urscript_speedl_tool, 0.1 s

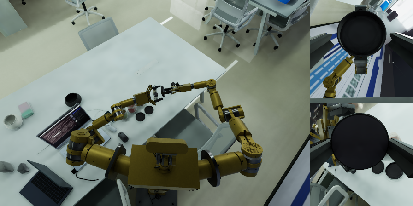R 68 1131 720, -96 26 -4, 16 68 71, 83. L 67 1121 710, 88 18 44, -21 -68 70, 89. Camera 1423, 1 88 48, 100 -1 0

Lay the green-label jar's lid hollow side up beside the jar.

speedl(in_tool([0.000, 0.000, 0.000, 0.00, 0.00, 0.00]), a=5) # right
rq_move(135) # right
speedl(in_tool([0.035, 0.001, 0.060, 0.00, 0.00, 0.00]), a=5) # left
rq_move(1) # left
